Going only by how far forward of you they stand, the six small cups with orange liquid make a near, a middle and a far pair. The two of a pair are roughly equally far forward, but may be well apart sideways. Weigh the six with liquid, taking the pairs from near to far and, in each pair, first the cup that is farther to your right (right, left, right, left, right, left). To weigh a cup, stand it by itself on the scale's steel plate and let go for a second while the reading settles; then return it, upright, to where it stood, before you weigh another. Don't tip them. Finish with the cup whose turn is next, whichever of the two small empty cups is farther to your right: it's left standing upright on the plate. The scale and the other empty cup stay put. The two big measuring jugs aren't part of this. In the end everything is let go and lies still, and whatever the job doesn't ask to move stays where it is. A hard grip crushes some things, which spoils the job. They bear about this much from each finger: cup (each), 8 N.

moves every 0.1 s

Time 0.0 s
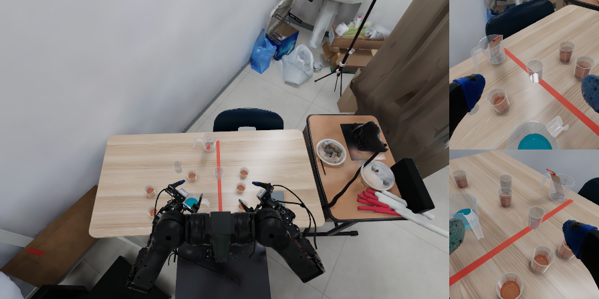C560 R531758344425523563563493577094e579726262 L475757348553524581580515443093e438731253

R500503500499502499477
R500504500498503498477
R500510500495507496486e504493499
R499515499493510495500e502494496
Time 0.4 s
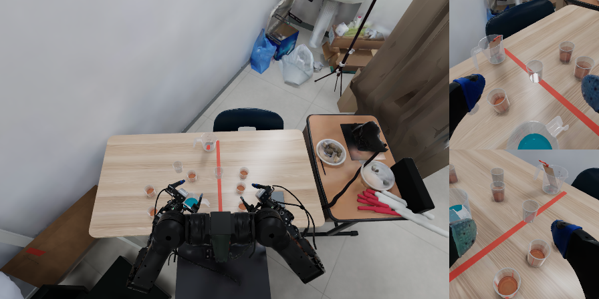C560 R532761345432529567569493572071e579726261 L475757348553524581580515443093e438731253

R498519496491511494500
R499519497491513494500
R498520497490514495500
R498520498490514495500
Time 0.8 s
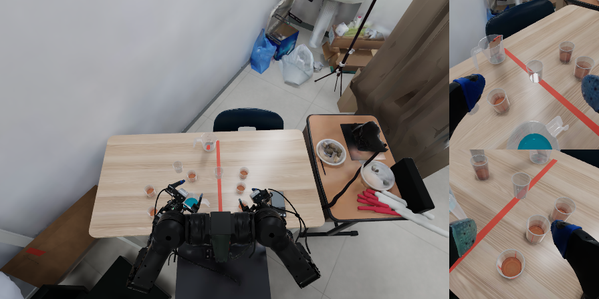C560 R532770344449545573580495559071e574727258 L475757348553524581580515443093e438731253

R498520499490514496500
R498519500490514496500
R499519500489514496500
R498518500489515497500
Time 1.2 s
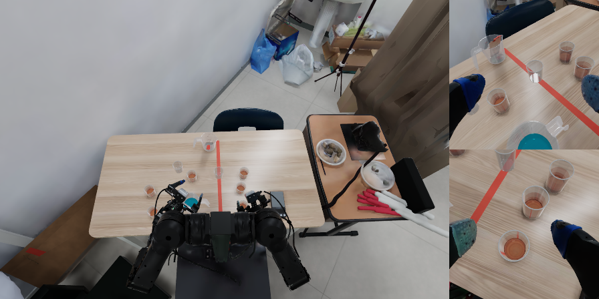C560 R533780343468560573590496542071e567732256 L475757348553524581580515443093e438731253

R499518501490515498500
R498519500489515499500
R500522500488515498500
R499523500488515499500
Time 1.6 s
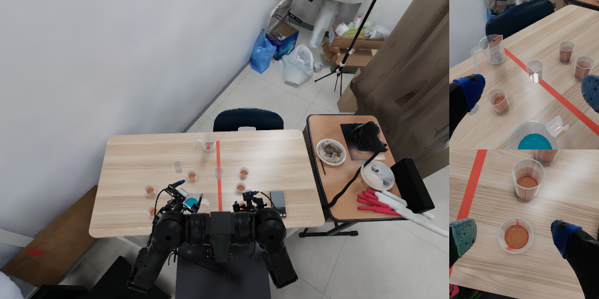C560 R533788343485572568597498523071e558738257 L475757348553524581580515443093e438731253

R499521500490513500500
R499518499492511500500
R500515499493509500500
R500509500496505500500
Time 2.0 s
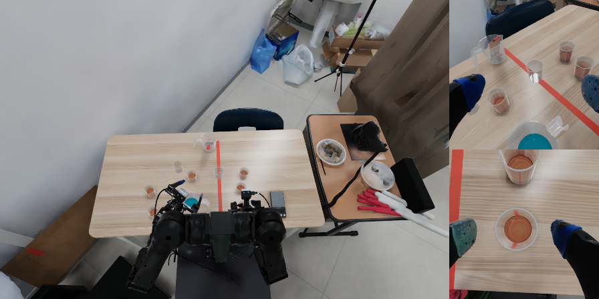C560 R532794343495579561600499509071e552742260 L475757348553524581580515443093e438731253

R500506500498503500500e504503506
R500508499498502500500e506503506
R500508499497502500500
R500508500498502500500
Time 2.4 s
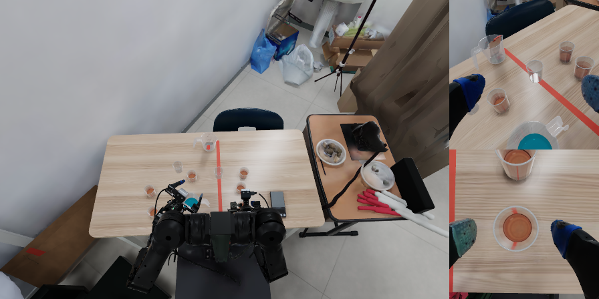C560 R533797342497581559600499506071e552743262 L475757348553524581580515443093e438731253

R500508500498502500500
R500508499498503500500
R500504500
R499502499e505501503
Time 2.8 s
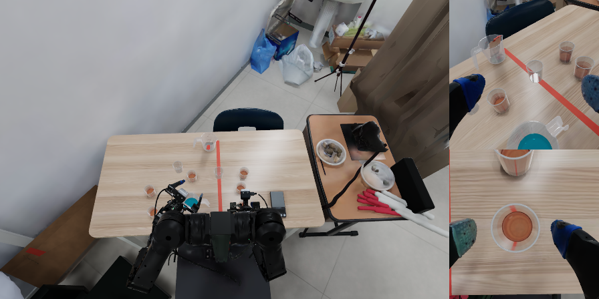C560 R532800342498582557600499504071e551744262 L475757348553524581580515443093e438731253

Re506500502
hold
hold
hold
R502510500
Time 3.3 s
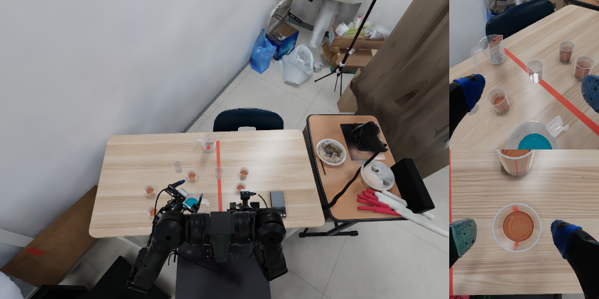C560 R532800342498582558600499504071e552744263 L475757348553524581580515443093e438731253

R502519500
R502522499
R501520499
R500514500499500500488
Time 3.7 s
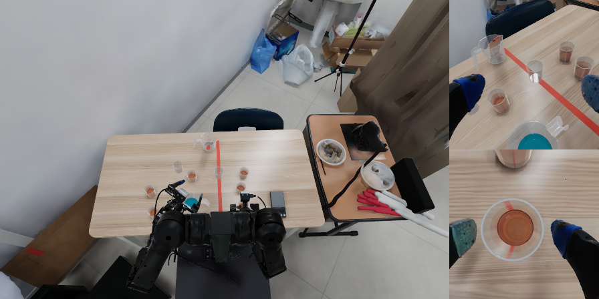C560 R533808342499582557600499504069e552745265 L475757348553524581580515443093e438731253

R500511499499500501488e505502505
R500504501500500501483e505501504
R501502500500500499488
R500500500500500500493
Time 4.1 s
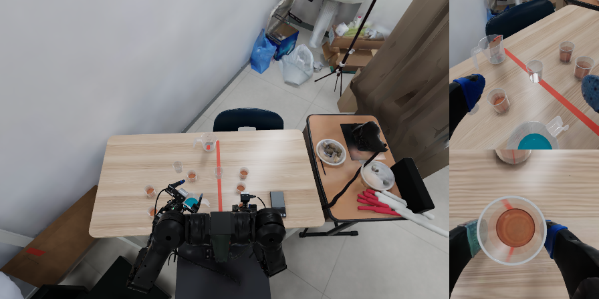C560 R533809342498582557600500504050e553746266 L475757348553524581580515443093e438731253

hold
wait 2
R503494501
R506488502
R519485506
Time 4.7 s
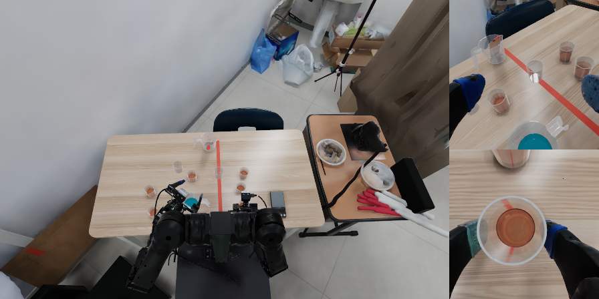C560 R534807343497582557600500504049e554745266 L475757348553524581580515443093e438731253

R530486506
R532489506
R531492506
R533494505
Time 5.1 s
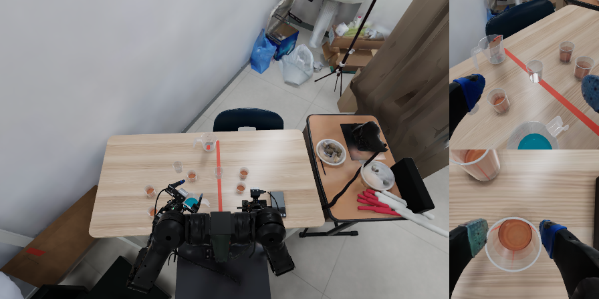C560 R546803346497582557600501504049e560743267 L475757348553524581580515443093e438731253

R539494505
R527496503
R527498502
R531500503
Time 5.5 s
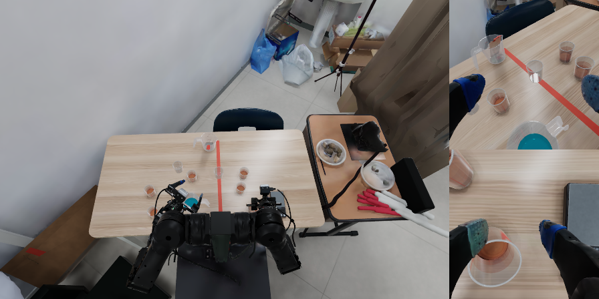C560 R557801349496582557600501505049e566741268 L475757348553524581580515443093e438731253

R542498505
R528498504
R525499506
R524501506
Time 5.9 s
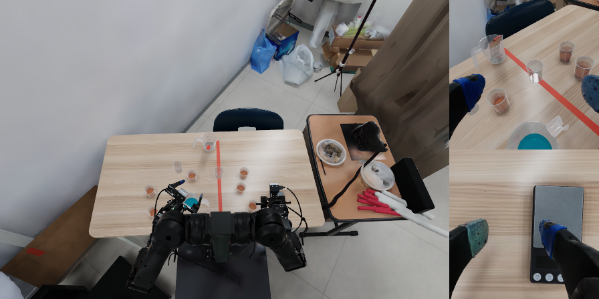C560 R568801351497582557600501505049e570740270 L475757348553524581580515443093e438731253

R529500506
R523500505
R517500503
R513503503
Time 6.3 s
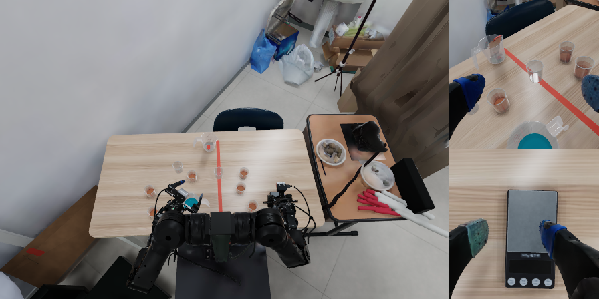C560 R576802352498582557600500504049e573739272 L475757348553524581580515443093e438731253

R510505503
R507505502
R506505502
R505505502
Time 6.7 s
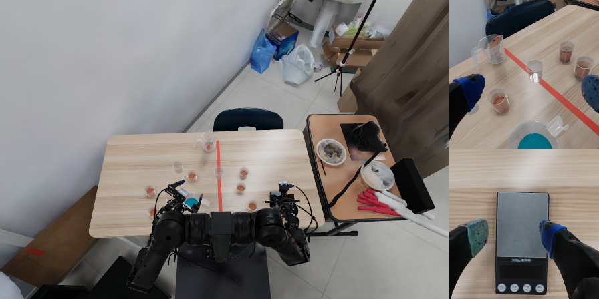C560 R578804354498582557600500503049e573739274 L475757348553524581580515443093e438731253

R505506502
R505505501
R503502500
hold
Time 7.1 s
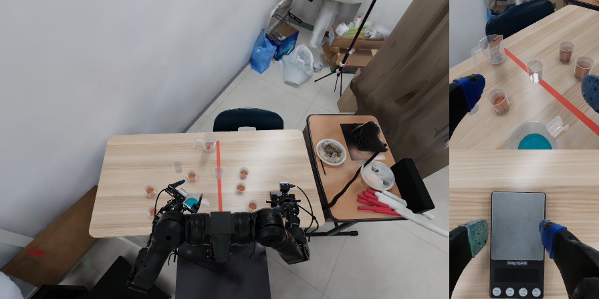C560 R580805354498582557600500503049e573740275 L475757348553524581580515443093e438731253

hold
hold
R496498499500501499522
R490496498501503499522
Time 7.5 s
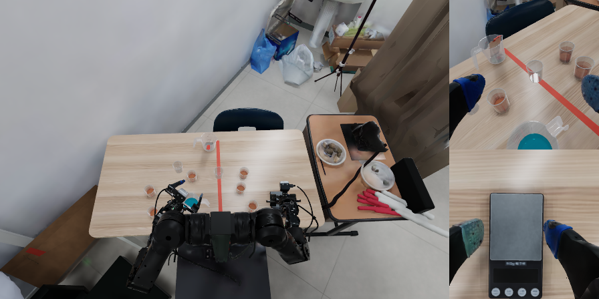C560 R580804354500582558600499502063e573740274 L475757348553524581580515443093e438731253

R477492495502506500513
R467490490502509501500
R473491493501506501500
R473491493501506501500
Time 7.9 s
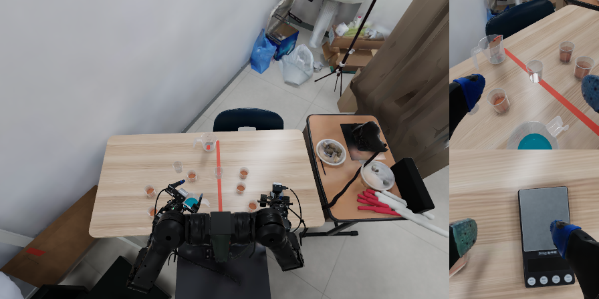C560 R570801352506580559600499492070e567741269 L475757348553524581580515443093e438731253

R471489492502509500500
R462490490503509502500
R464494490502508501500
R469497491502508500500
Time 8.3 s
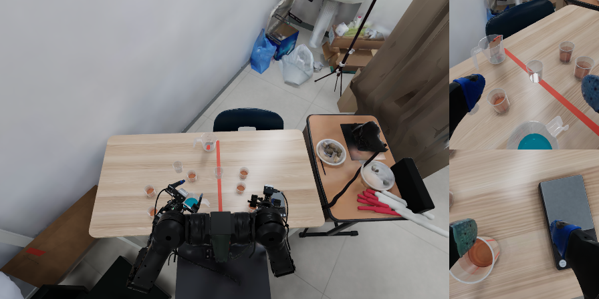C560 R558797348514578561598498479070e559743265 L475757348553524581580515443093e438731253

R472499491501507501500
R478499492501505501500
R485499495501503501500
R489502495501503501500
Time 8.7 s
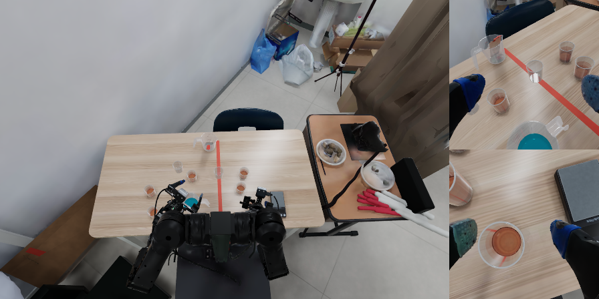C560 R551797346518577561596499473070e553744263 L475757348553524581580515443093e438731253

R491504495e485500496
R492505494e486500496
R493506493499502500500
R496505494
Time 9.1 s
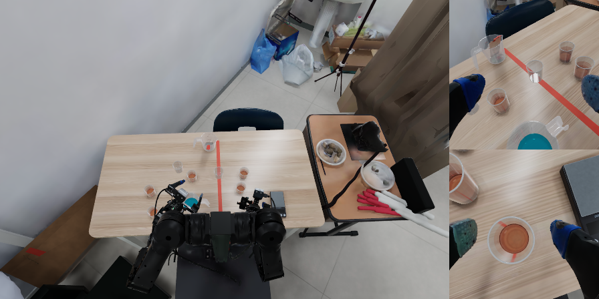C560 R548798345519576562596500471070e549744261 L475757348553524581580515443093e438731253

R494506494499502500500
R494506494
R496504495
R498503496
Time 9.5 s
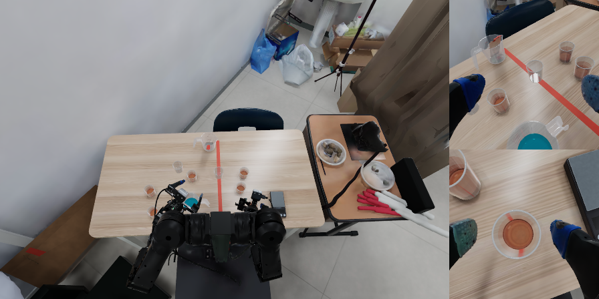C560 R546799344519576562596500471070e547744261 L475757348553524581580515443093e438731253

R499502497
R499502497
R500502497
R500501497
R500501498
hold
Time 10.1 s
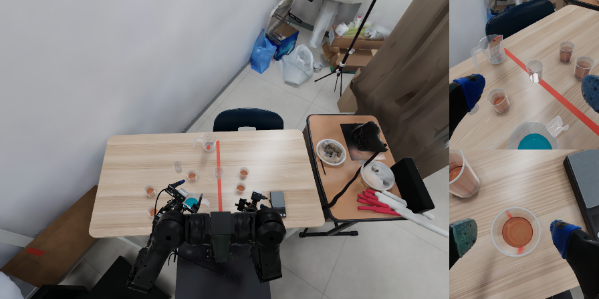C560 R546800343520577561595499470070e547744261 L475757348553524581580515443093e438731253

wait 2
R500508499
R500514498
R500515498
R501511501
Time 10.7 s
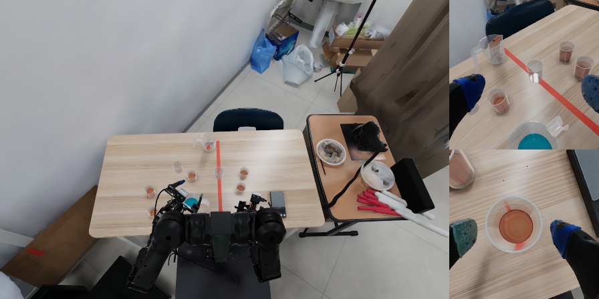C560 R546805342520577561596499470070e546744261 L475757348553524581580515443093e438731253

R501508503
R501507503
R501507503
R501505503
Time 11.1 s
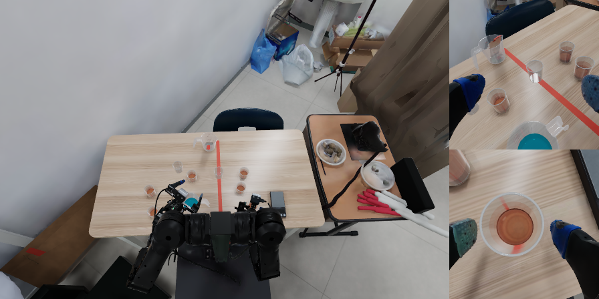C560 R546808342520577561596499470070e546745262 L475757348553524581580515443093e438731253

R501505503501501501489
R500505504501501501489e506503505
R501504503500501500493e507502505
R501500503501499499488
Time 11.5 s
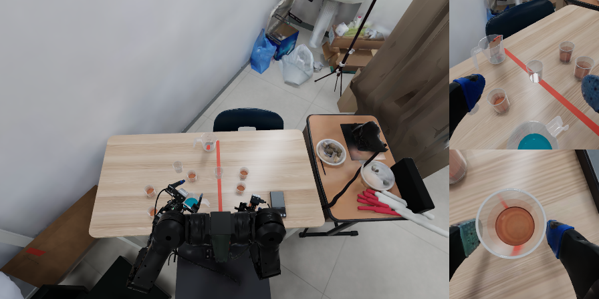C560 R546810342520577560595499469057e547745263 L475757348553524581580515443093e438731253

R501499503501500500489
R500499502500500500493
hold
R500500502
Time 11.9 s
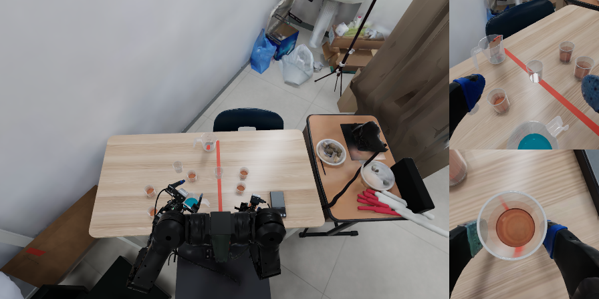C560 R546809342521577561595499469050e547745263 L475757348553524581580515443093e438731253

hold
hold
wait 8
R502495501
R503490502
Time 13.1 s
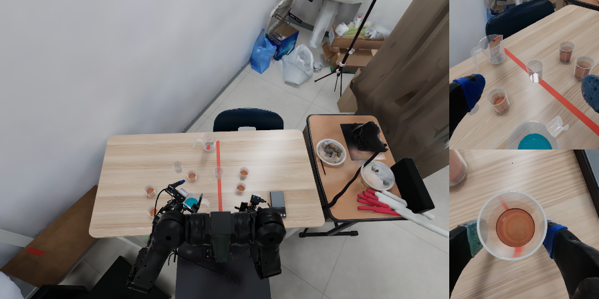C560 R546809343520577560595499469049e548745264 L475757348553524581580515443093e438731253

R514485505
R524482507
R534485509
R536488510
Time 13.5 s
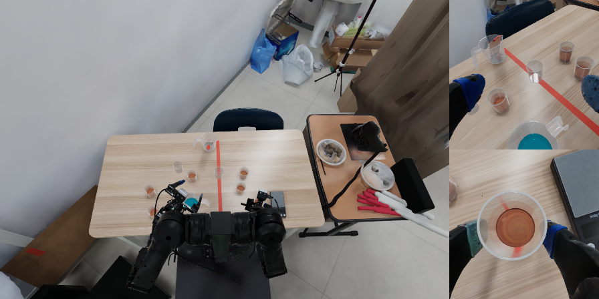C560 R555804345519578560595499470049e553745264 L475757348553524581580515443093e438731253

R534491508
R534491511
R534493511
R535495510
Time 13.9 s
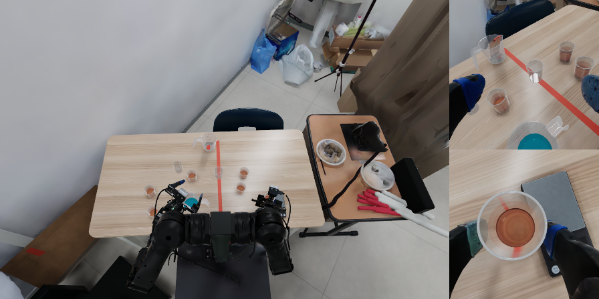C560 R568801350519577561595500470049e560744267 L475757348553524581580515443093e438731253

R531499507
R524501506
R520501505
R516501504
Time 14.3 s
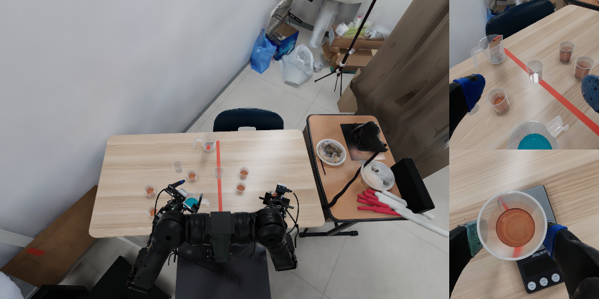C560 R576802352520577560595499470049e563744269 L475757348553524581580515443093e438731253

R512500503
R508502503
R506504503
R507506502
